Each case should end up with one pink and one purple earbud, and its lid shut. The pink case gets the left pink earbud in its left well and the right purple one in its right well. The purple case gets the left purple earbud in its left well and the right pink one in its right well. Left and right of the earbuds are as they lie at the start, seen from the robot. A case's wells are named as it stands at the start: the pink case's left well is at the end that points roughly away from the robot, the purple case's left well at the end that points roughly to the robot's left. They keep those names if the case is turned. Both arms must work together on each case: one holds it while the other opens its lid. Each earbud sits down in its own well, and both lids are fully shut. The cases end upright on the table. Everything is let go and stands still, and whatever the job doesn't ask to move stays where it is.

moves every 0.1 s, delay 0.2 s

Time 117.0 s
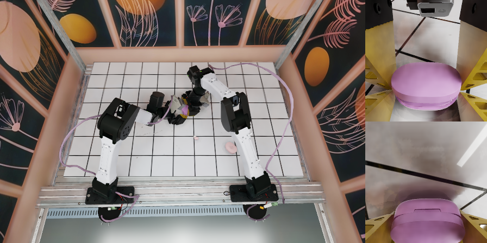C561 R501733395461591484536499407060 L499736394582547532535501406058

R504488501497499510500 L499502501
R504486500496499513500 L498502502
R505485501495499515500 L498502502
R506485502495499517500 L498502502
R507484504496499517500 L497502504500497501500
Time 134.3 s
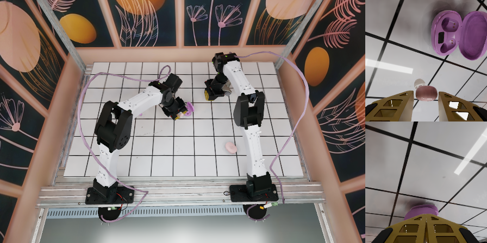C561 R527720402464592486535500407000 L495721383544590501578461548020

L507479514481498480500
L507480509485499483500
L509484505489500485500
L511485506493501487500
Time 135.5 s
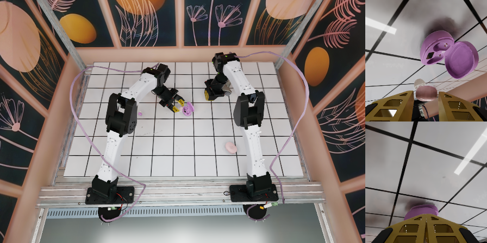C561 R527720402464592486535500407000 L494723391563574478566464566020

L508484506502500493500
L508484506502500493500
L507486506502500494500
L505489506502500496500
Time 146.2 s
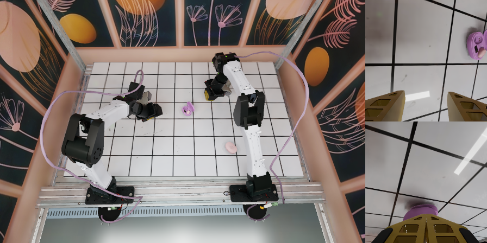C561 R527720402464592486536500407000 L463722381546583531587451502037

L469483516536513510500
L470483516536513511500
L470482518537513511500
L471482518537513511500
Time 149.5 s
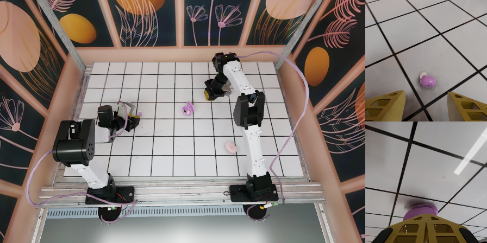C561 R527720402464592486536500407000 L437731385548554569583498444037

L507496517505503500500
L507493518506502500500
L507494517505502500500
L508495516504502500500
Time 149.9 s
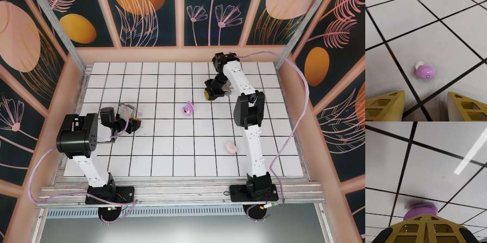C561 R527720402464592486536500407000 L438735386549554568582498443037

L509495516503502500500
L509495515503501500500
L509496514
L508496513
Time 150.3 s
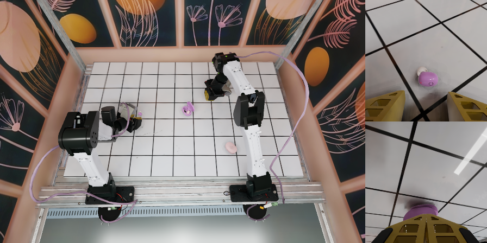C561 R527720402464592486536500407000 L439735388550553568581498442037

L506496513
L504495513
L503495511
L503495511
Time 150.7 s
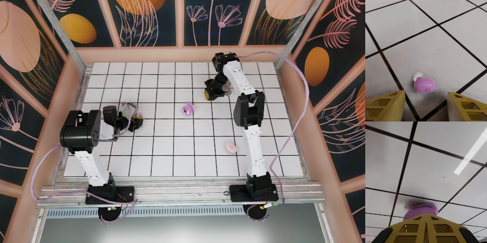C561 R527720402464592486536500407000 L440736389551553568580499441037

L503495511
L503495511
L502496509
L500498505
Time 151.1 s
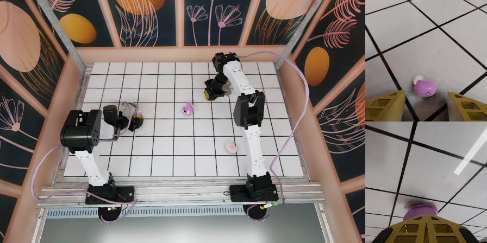C561 R527720402464592486536500407000 L441735390551552568580499440037

L499500502
hold
hold
hold
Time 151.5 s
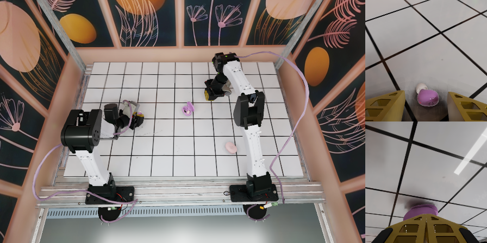C561 R527720402464592486536500407000 L441735392550552569581500442037

hold
hold
L502500499
L503500499
L503500499
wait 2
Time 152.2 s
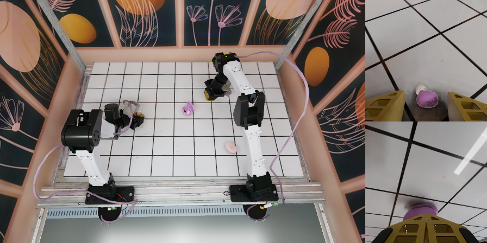C561 R527720402464592486536500407000 L442735392550552569581500441037

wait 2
L500500500500500500495
L500500500500500500495
L500500499500500500494
L500500500500500500494
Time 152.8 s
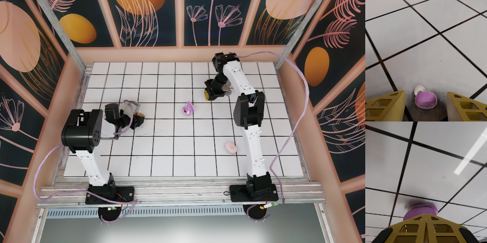C561 R527720402464592486536500407000 L442735392550552569581500441034

L500500500500500500494
L500500499500500500494
L500500500500500500494
L500500500500500500494
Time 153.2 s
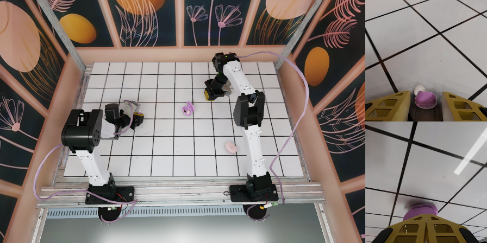C561 R527720402464592486536500407000 L442735392550552569581500441025

L500500500500500500494
L500500500500500500494
L500500500500500500494
L500500499500500500495
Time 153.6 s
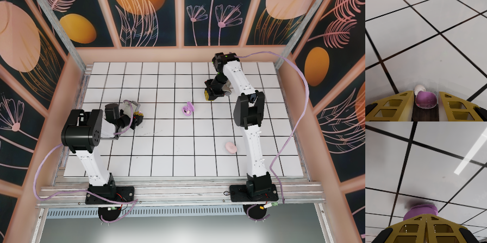C561 R527720402464592486536500407000 L442735392550552569581500442020

L500500499500500500507
hold
hold
hold
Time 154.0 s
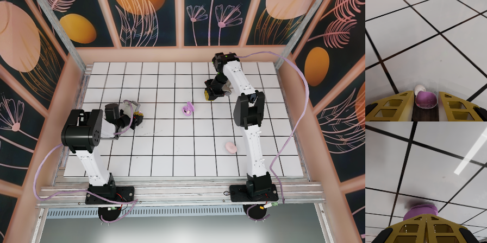C561 R527720402464592486536500407000 L442735392550552569581500442020

hold
L500491500
L500482500
L508475500494497498500
L516468501488493496500
L524469503482490494500
L525476501477488493500
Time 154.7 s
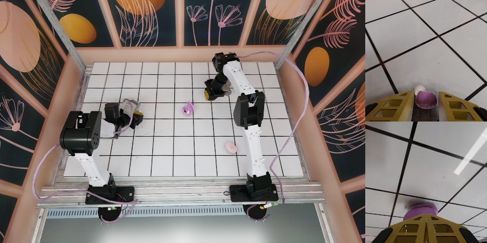C561 R527720402464592486536500407000 L444729392550553568582497443020

L523486497473486493500
L522492493471485493500
L523492492471484494500
L523489493472484494500
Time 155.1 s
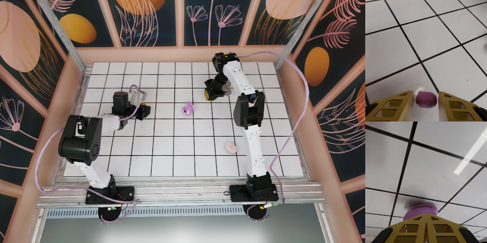C561 R527720402464592486536500407000 L455722395548562562586481452020

L524487495473484494500
L524490494473484494500
L524497493472484494500
L524505491470485495500
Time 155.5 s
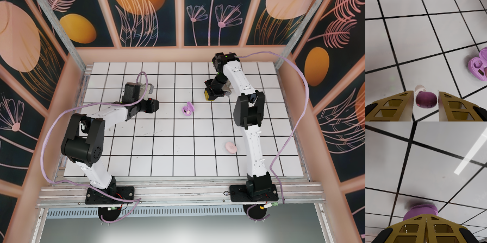C561 R527720402464592486536500407000 L465714396547570554588466468020

L524509490468485495500
L525507490469485496500
L526505490470485496500
L526505490470485496500
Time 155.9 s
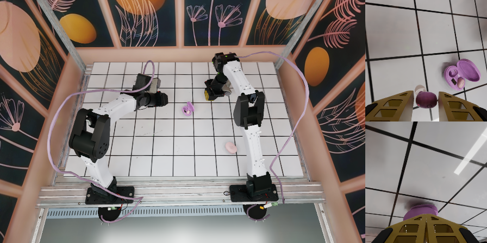C561 R527720402464592486536500407000 L476712397547577543588453488020

L525508490471486496500
L521510489472487496500
L516511487475490497500
L513512486479493497500
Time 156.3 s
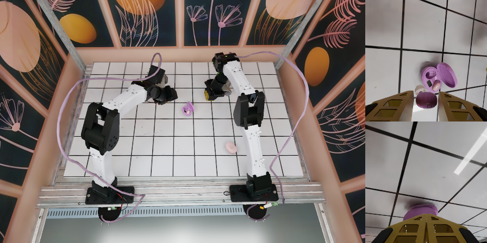C561 R527720402464592486536500407000 L486712399547582532585448510020

L511512487483495498500
L510512488486497499500
L509511490488498499500
L508510491489498499500
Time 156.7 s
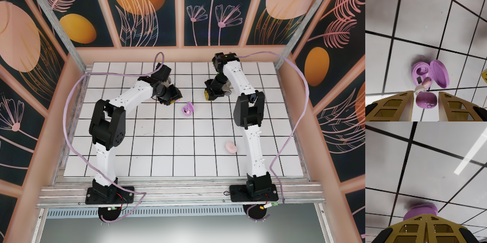C561 R527720402464592486536500407000 L490714399547585525582447523020

L507509491490499499500
L508508492490499499500
L507508492491499499500
L505507491492500500500
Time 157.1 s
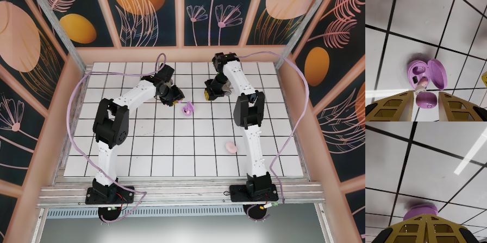C561 R527720402464592486536500407000 L493716399548585522581447527020

L502507490493501500500
L501505491494501500500
L500505492494501500500
L500505492494501500500
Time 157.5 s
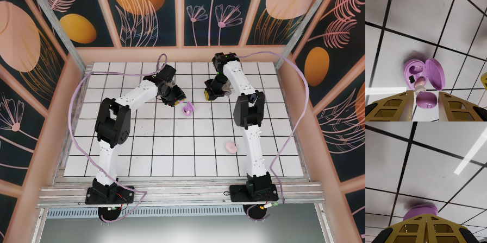C561 R527720402464592486536500407000 L494716398548585521580447529020

L500505492494502500500
L500505493495501501500
L499503495496501501500
L499501497
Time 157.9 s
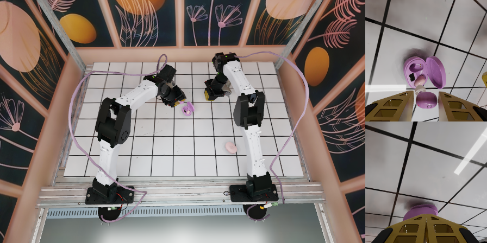C561 R527720402464592486536500407000 L494717397548586518580448531020

hold
hold
hold
hold
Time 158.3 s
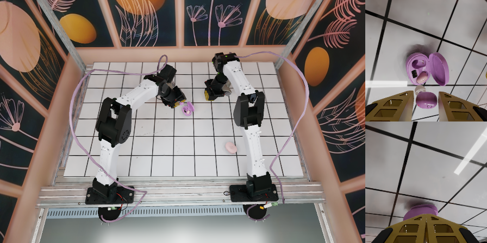C561 R527720402464592486536500407000 L494718396548586516580449532020

hold
L504500502
L507500503501501500500
L509504504
L510509502
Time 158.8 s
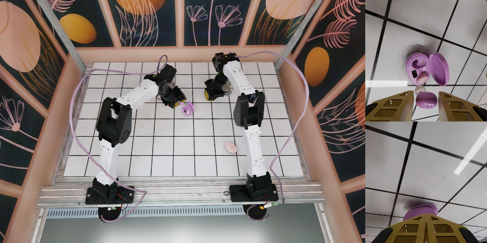C561 R527720402464592486536500407000 L495718397548586516580449531020

L507513501
L505514502501501500500
L504511504
L503508505503500499500
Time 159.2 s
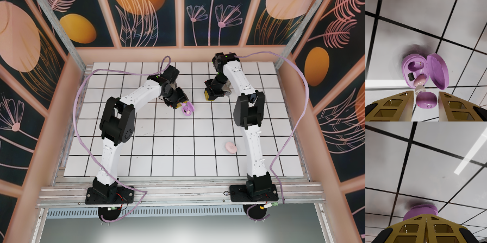C561 R527720402464592486536500407000 L497721396548587514581451531020

L503510504
L502512503
L501515501
L500518499
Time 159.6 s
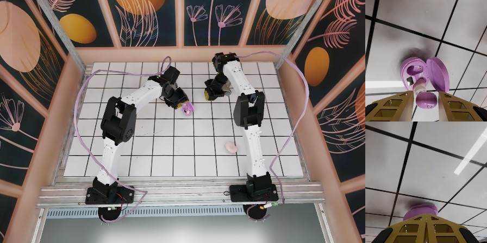C561 R527720402464592486536500407000 L498721398549586515581449530020

L499516499
L500513499
L500510499
L500509499
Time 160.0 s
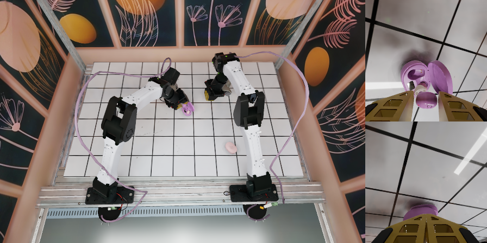C561 R527720402464592486536500407000 L498724398549586515581449530020

L499509498
L499509498
L499507498
L501503501
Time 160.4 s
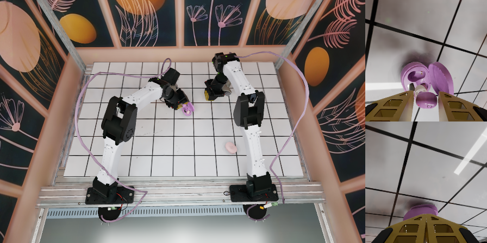C561 R527720402464592486536500407000 L498725398548586515581449530020

L501500502
hold
hold
hold
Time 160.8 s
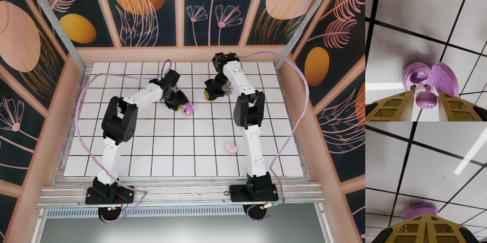C561 R527720402464592486536500407000 L498726398549586516581449529020

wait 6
L499501500
L499502501
L500504501
L500506501
L500507501
L500507501
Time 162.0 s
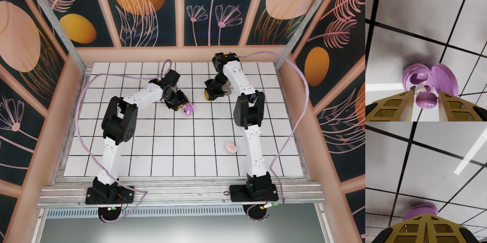C561 R527720402464592486536500407000 L498726398548586516581449529020

L500507501
L500507501
L500507501
L500506501
